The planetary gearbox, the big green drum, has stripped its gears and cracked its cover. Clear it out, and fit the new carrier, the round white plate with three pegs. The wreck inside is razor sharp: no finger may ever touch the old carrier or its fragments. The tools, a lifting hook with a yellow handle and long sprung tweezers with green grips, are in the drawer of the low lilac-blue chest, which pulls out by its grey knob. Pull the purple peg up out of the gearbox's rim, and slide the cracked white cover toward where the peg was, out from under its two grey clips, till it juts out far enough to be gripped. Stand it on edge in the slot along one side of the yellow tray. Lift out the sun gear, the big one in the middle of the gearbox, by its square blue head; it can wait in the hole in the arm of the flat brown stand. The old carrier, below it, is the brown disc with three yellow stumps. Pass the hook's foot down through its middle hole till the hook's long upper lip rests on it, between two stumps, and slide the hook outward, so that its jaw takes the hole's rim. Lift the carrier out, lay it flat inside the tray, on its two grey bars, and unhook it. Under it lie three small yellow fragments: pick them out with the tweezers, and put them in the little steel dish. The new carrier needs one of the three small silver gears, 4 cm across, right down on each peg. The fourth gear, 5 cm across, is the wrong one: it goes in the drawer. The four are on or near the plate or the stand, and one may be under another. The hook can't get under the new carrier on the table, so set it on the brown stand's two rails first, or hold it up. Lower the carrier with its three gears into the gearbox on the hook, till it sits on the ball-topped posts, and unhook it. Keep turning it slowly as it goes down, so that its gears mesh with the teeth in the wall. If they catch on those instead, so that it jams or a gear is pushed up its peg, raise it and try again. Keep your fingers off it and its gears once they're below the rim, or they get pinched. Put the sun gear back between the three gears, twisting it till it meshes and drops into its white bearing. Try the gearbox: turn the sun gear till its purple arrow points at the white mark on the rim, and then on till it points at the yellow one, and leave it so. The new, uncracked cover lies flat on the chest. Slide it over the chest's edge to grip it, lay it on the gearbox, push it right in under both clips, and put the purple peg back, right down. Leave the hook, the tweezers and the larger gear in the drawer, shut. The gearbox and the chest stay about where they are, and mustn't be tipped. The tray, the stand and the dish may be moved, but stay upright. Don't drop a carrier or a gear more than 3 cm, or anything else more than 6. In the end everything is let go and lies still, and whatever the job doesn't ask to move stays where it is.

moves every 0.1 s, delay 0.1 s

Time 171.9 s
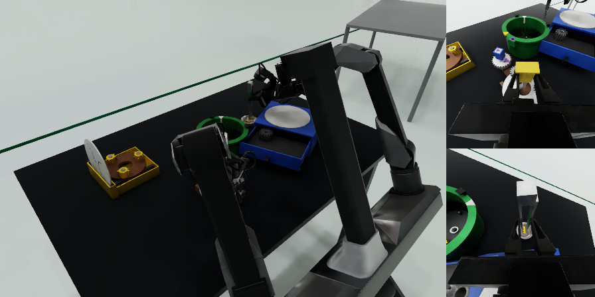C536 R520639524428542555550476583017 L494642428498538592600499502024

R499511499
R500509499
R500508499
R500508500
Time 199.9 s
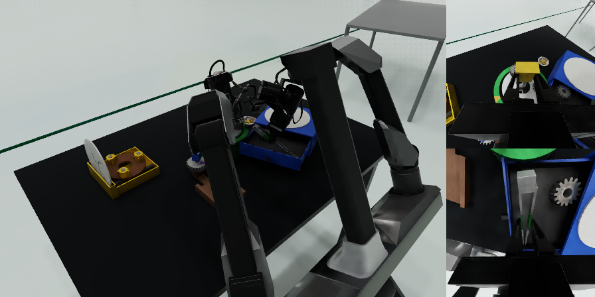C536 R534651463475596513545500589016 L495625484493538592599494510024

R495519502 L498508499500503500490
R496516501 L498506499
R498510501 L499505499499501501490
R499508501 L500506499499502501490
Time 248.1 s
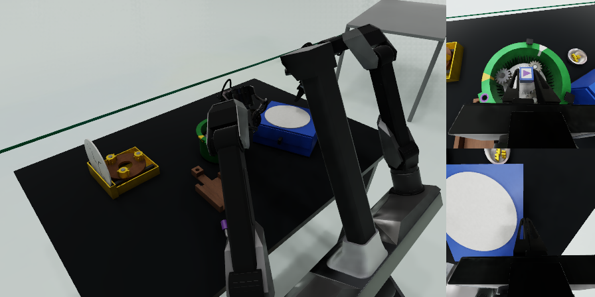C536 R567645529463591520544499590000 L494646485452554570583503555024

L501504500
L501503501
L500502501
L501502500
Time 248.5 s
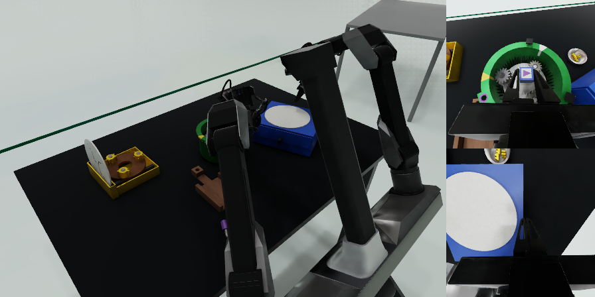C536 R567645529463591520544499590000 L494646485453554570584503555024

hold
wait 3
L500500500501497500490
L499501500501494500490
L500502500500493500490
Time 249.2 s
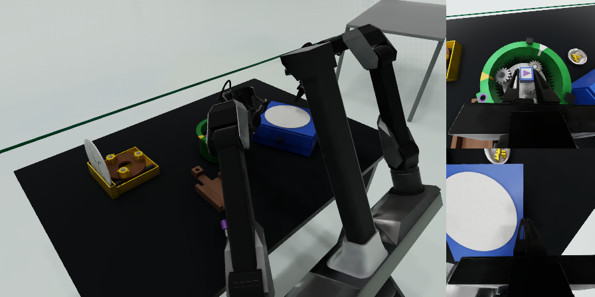C536 R567645529463591520544499590000 L494647485451553569582502557024

L501502499499493500490
L501503499499496501490
L501505499
L501506499
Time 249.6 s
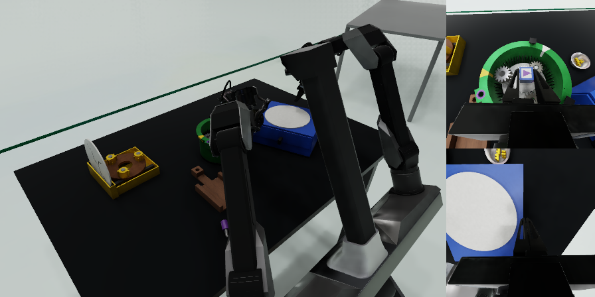C536 R567645529463591520544499590000 L494647485447553566578501562024

L500506499
L500506499
L499505499
L499503500
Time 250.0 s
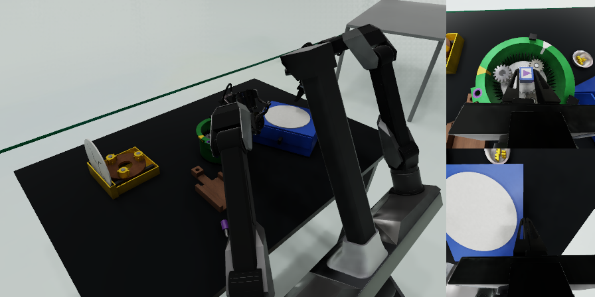C536 R567645529463591520544499590000 L494649485447553566578502562024

hold
hold
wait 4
L498500499500496500490
L498500499500492500490
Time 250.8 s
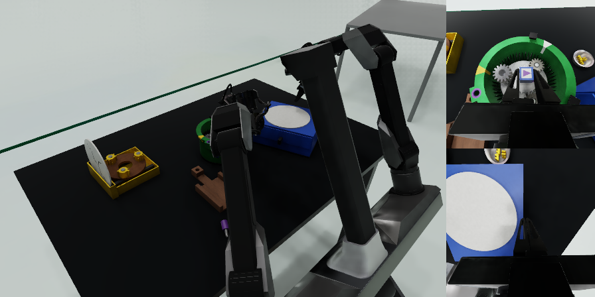C536 R567645529463591520544499590000 L494650485446554565578502563024

L498500499500489500490
L499500499499489500490
L499500499499489500490
L499500499500489501490
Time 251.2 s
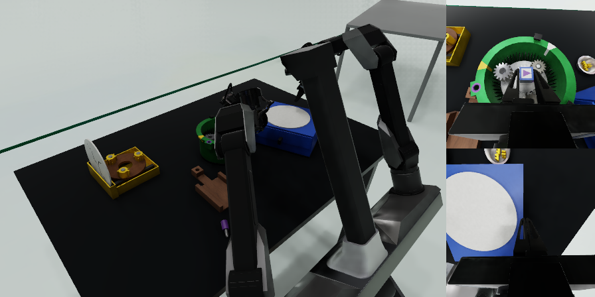C536 R567645529463591520544499590000 L494650485438554557568502573024

L499500499500489501490
L499501499500489500490
L500501499500493501490
hold
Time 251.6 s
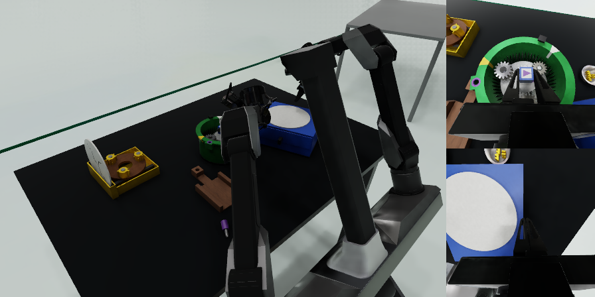C536 R567645529463591520544499590000 L493650485431554548558501582024

hold
hold
L501498499
L500498499
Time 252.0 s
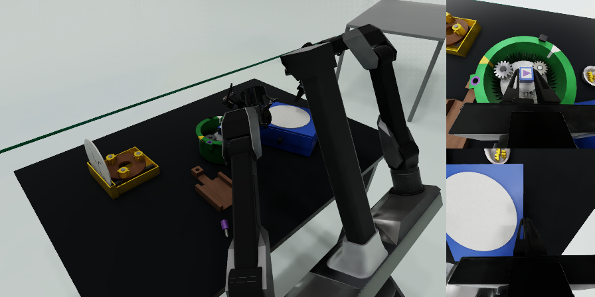C536 R567645529463591520544499590000 L493650484430553548557502582024

hold
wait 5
L500498500500505500490
L500498501500509500490
L500496501500510499490
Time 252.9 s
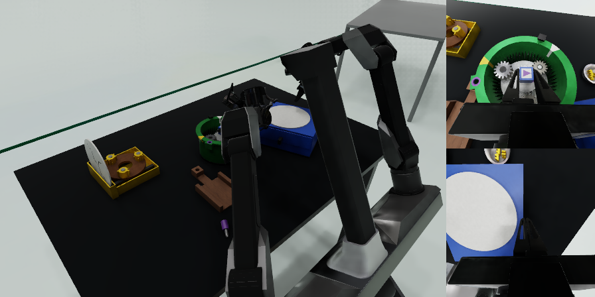C536 R567645529463591520544499590000 L494650484433553552562503578024

L500497500500511499490
L500497500501511500490
L500496500501511500490
L500498501500512499490
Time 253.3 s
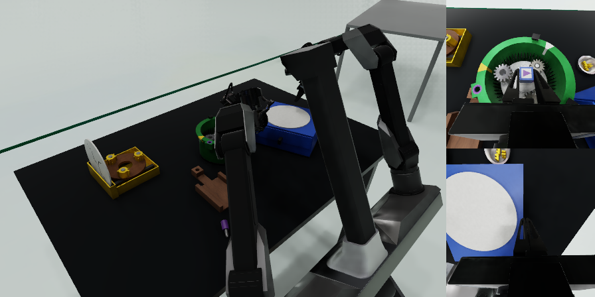C536 R567645529463591520544499590000 L494649485441553561573503568024

L500498501501513499490
L500498501501513499490
L500499501501513499490
L500499501501514499490
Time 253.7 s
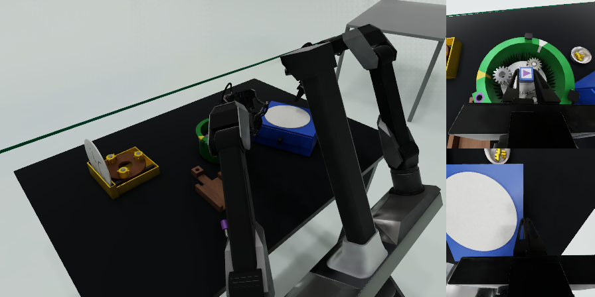C536 R567645529463591520544499590000 L494649485454554570585503553024

L500499501501514499490
L501499501501513499490
L503498502502514499490
L503498503502514499490
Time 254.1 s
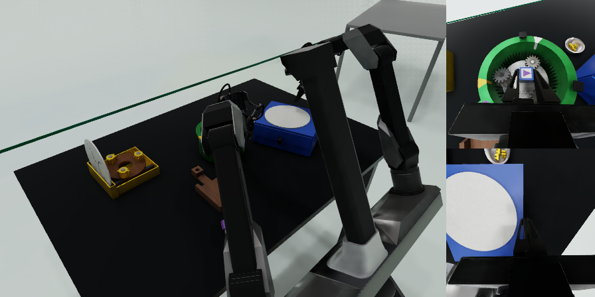C536 R567645529463591520544499590000 L494650484467555577593505536024

L502498503502514498490
L503498502502514498490
L502498502501514499490
L502499501501509499490
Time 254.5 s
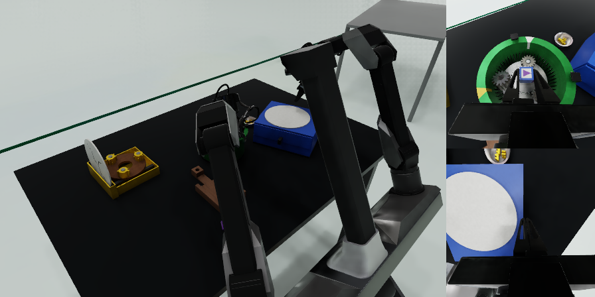C536 R567645529463591520544499590000 L495649485483554582598504518024

L501499502501503498490
L502499502
L502498502
L502498502
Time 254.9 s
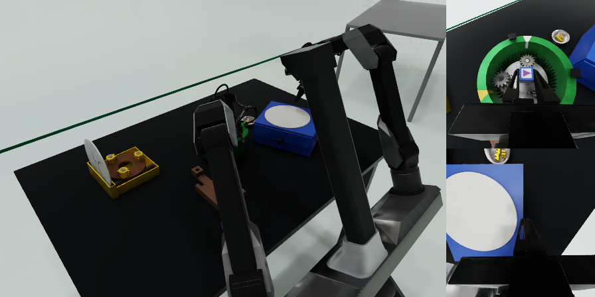C536 R567645529463591520544499590000 L495649484485555582599504516024

L502498503
L502499503
L502499502
L502499501
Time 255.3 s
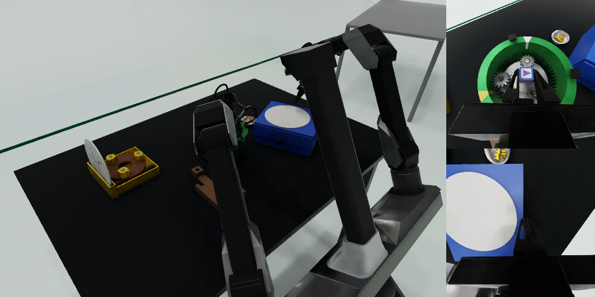C536 R567645529463591520544499590000 L494649485485554583599503516024

L502499501
L502500501
L502500501
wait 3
L500501500500497500490
L500500500500493500490
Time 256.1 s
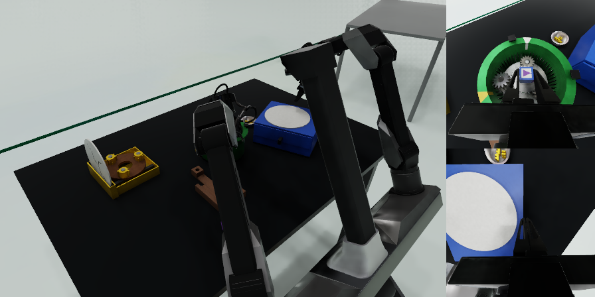C536 R567645529463591520544499590000 L494649485485554583599503516024

L500501499500491500490
L501501499500492500490
L501501499500492500490
L501502499500492500490
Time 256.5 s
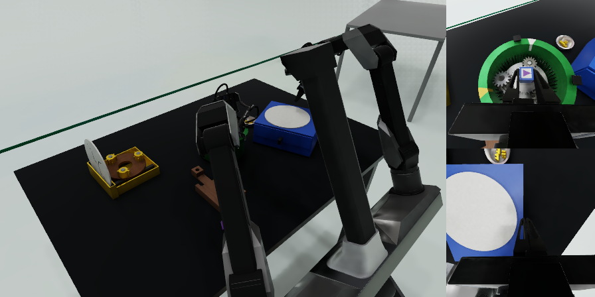C536 R567645529463591520544499590000 L494649485476553581596503527024

L501502499500492500490
L501502499499491500490
L501502499499491500490
L501503499499492500490
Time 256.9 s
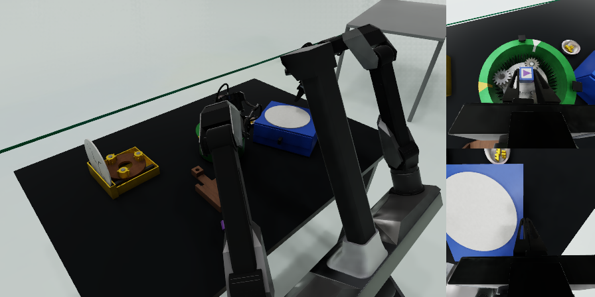C536 R567645529463591520544499590000 L493649485465553577592502540024

L501503499500492500490
L501503498499492500490
L501503498499495500490
L501502499
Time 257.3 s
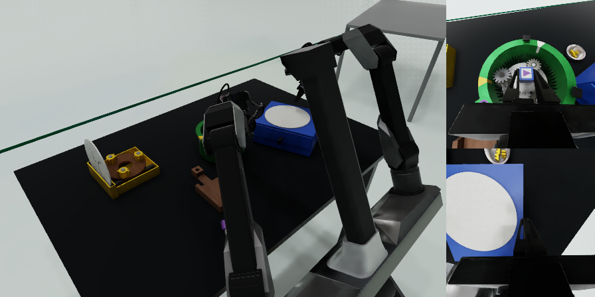C536 R567645529463591520544499590000 L493649485458553574587502549024

hold
hold
hold
hold
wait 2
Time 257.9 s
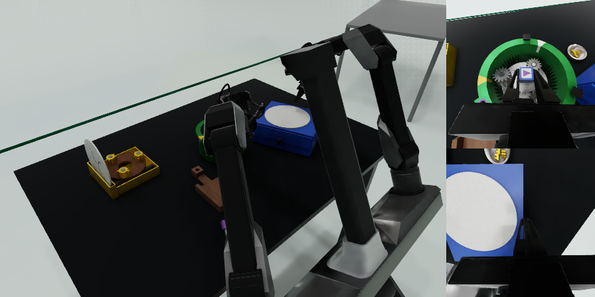C536 R567645529463591520544499590000 L493649485457553574587502549024

hold
L500500500500496500490
L500500499500493500490
L500501500499492500490
L500501500499492500490
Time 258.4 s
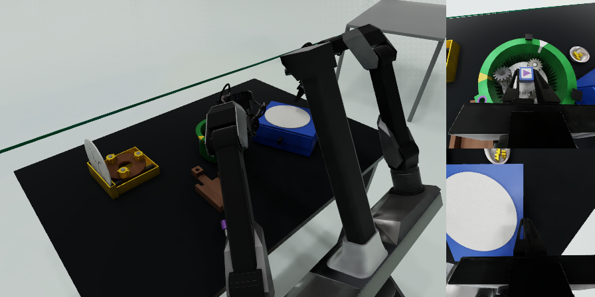C536 R567645529463591520544499590000 L493649484453553570584502555024

L500501500499492501490
L500501500499492500490
L500501501500492500490
L500501501500492500490
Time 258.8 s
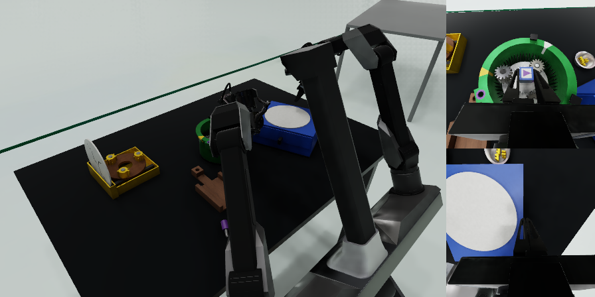C536 R567645529463591520544499590000 L493649484443553563575502566024

L500502500499491500490
L500501500499492500490
L500501500499492501490
L500501500499492501490
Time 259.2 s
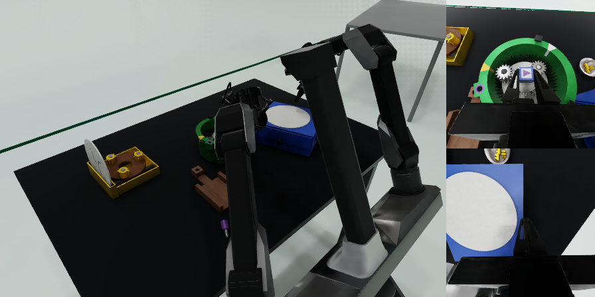C536 R567645529463591520544499590000 L493649484436554555567503574024

L500501500499492500490
L500502500500492500490
L500501501500495500490
L502502501
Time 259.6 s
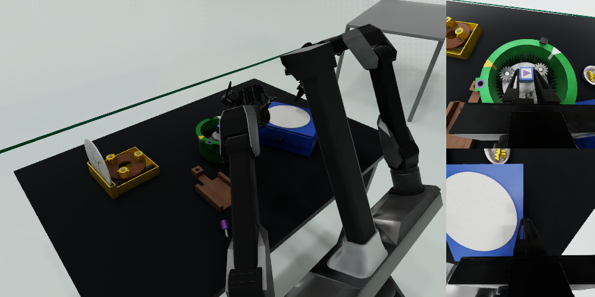C536 R567645529463591520544499590000 L492649484431554548558503581024

L502502501
hold
hold
hold
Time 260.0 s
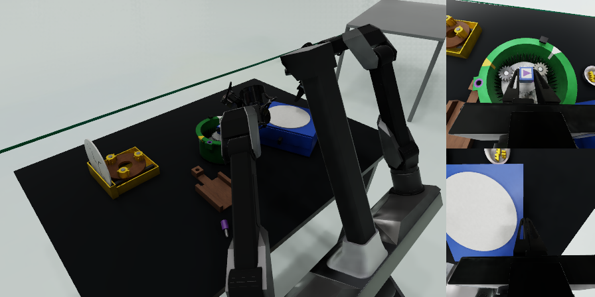C536 R567645529463591520544499590000 L493649484431554548558503581024

hold
L502501500500501501490
L502502500501501502490
L502503500500507501490
L501503500500512500490
L498501499500513500490
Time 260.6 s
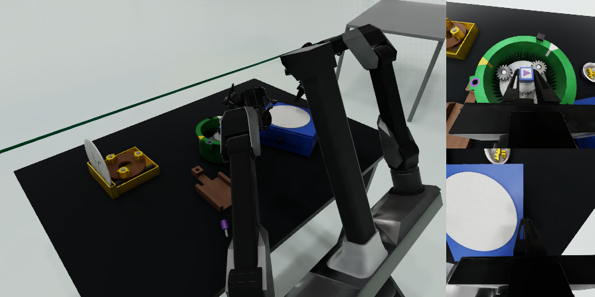C536 R567645529463591520544499590000 L494650485434552554565503576024

L498502499500514500490
L498503499500514500490
L499505499499514500490
L498505498499502500490
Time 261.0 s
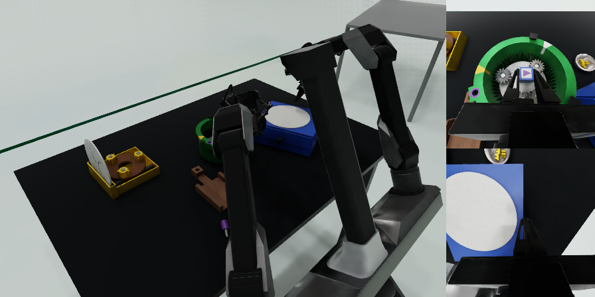C536 R567645529463591520544499590000 L494650485445552566578502563024

L498506497499491500490
L500507498498486501490
L502508500498486500490
L502508500499486500490
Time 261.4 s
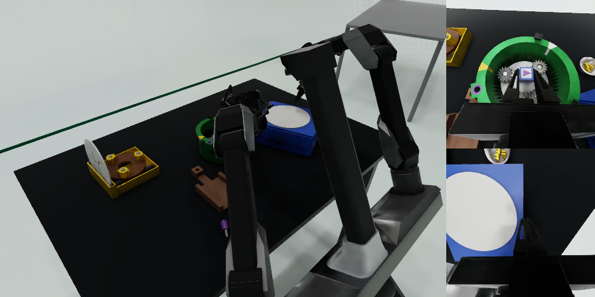C536 R567645529463591520544499590000 L493650484435552556566501575024

L502509500498486501490
L501510500498492501490
L501509501
L501507500
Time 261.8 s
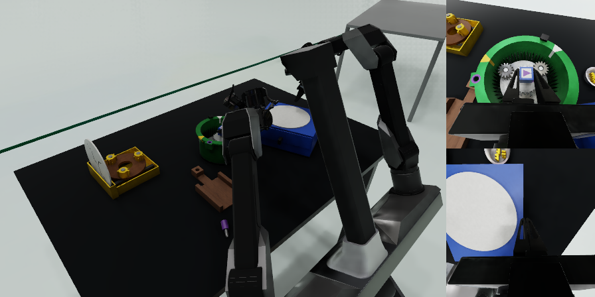C536 R567645529463591520544499590000 L493651484428551547556502583024

L500506500
L500506500
L500505500
L500505500
L500504501
L500504500
L500505500
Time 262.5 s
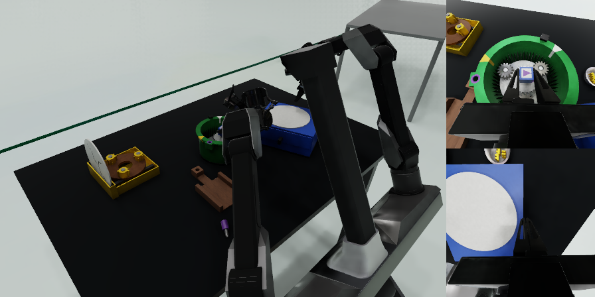C536 R567645529463591520544499590000 L493651484429552547556502583024

hold
hold
L500497500
L500493500
L500490500
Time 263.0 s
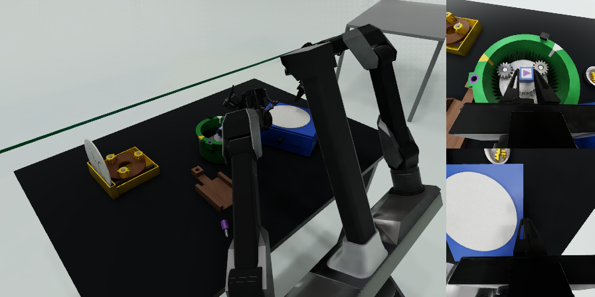C536 R567645529463591520544499590000 L493651484429552547556503582024

L500487500
L499488500501504500490
L499490500501508500490
L498488499502509500490
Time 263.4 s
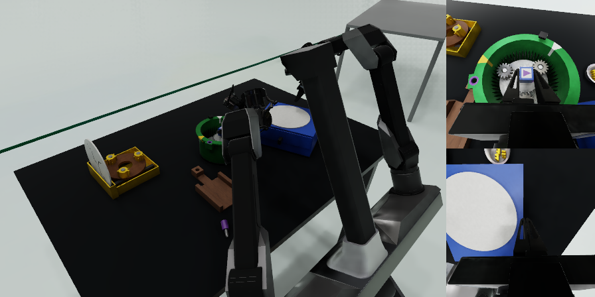C536 R567645529463591520544499590000 L493652485432553551561504579024

L498488499502509500490
L498488498502505500490
L498488498
L499489499
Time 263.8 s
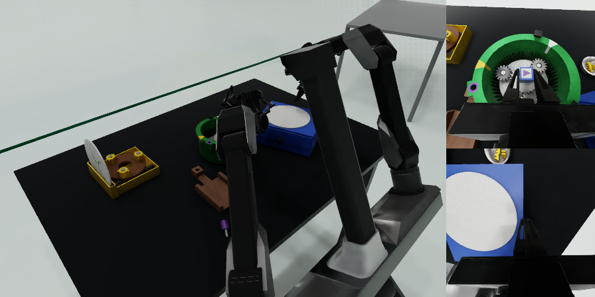C536 R567645529463591520544499590000 L494652485437553557568503573024

L499488499
L499488499
L499489499
L499490500
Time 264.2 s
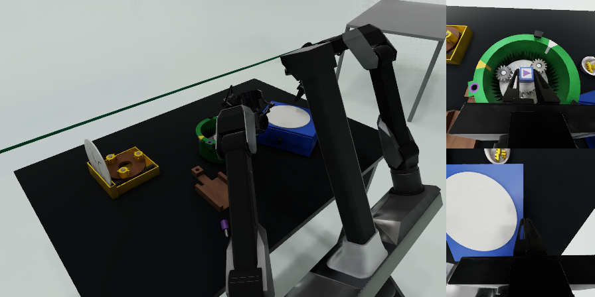C536 R567645529463591520544499590000 L493651484437553557568503573024

L500493500
L500496501
L500498501
hold
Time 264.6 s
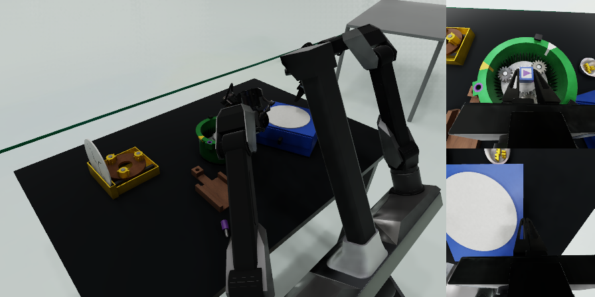C536 R567645529463591520544499590000 L493649484436552557568503573024

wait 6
L500500501500501499490
hold
L499500501500501499490
L498501501
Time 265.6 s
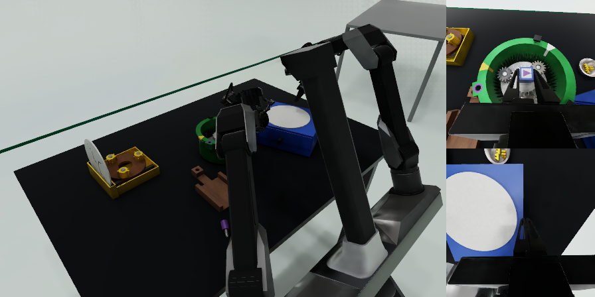C536 R567645529463591520544499590000 L494649484437553557569503573024

L498503501
L498504500
L499505500
L499507500
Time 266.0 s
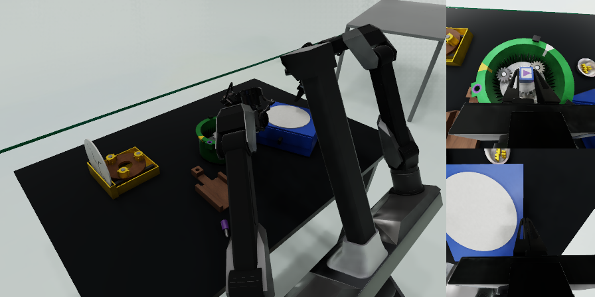C536 R567645529463591520544499590000 L494649485438552558569502572024

L499508500
L499509499499496500490
L498510499499491500490
L499510500499489500490
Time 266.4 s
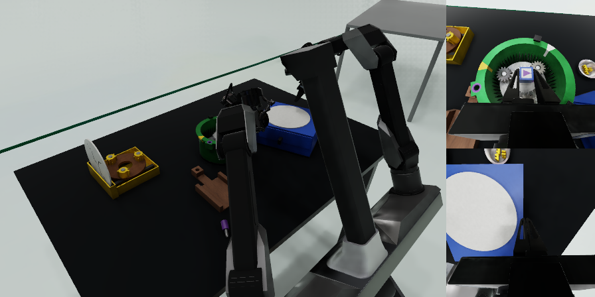C536 R567645529463591520544499590000 L493650484434552554564502577024

L500509500499489500490
L501508500499493500490
L501508501
L501507501
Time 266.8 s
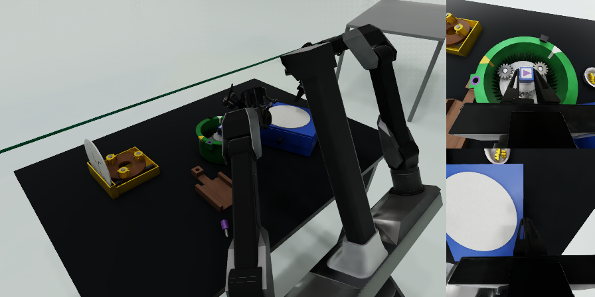C536 R567645529463591520544499590000 L493650484429552547556502583024

L501507500
L500507500
L500507500
L500505500
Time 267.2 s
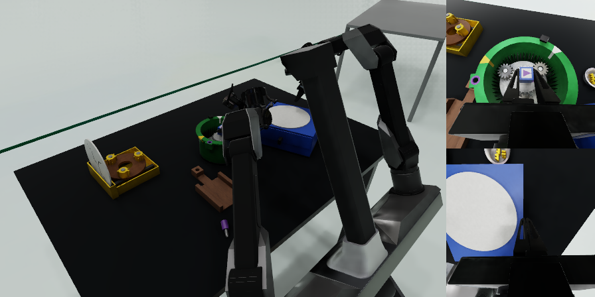C536 R567645529463591520544499590000 L493650484428552547556502583024

L500505500
L500504500
L499501499
hold
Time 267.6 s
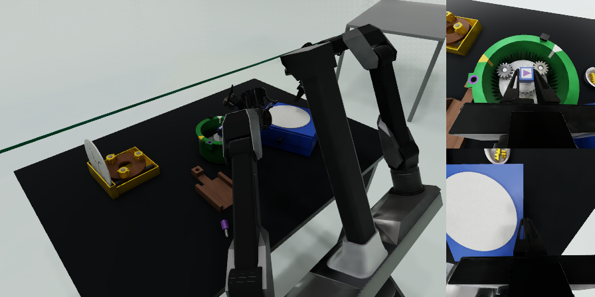C536 R567645529463591520544499590000 L493651485429552547556502583024

L500501500500506500490
L500502500500511500490
L500502500500512500490
L500499499501512500490
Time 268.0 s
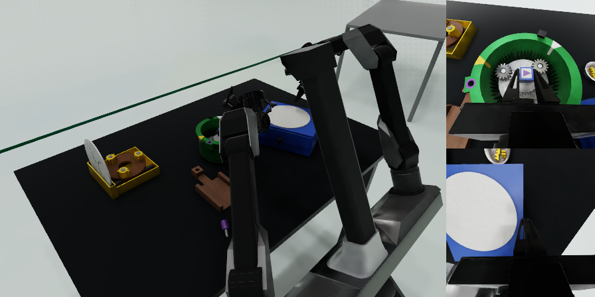C536 R567645529463591520544499590000 L493653485434552554565502576024

L501498499501513500490
L501499500500513500490
L500498500500512500490
L501499500500513500490
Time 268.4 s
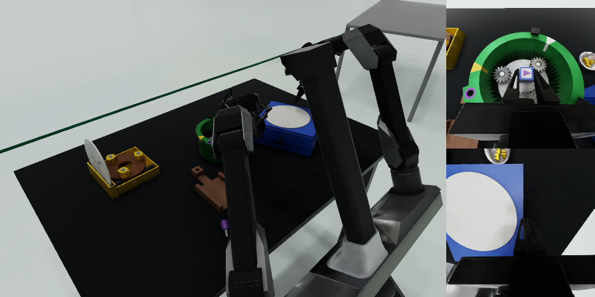C536 R567645529463591520544499590000 L493653485445552565577502563024

L501499500501513500490
L500500500501513500490
L500500499500507499490
hold
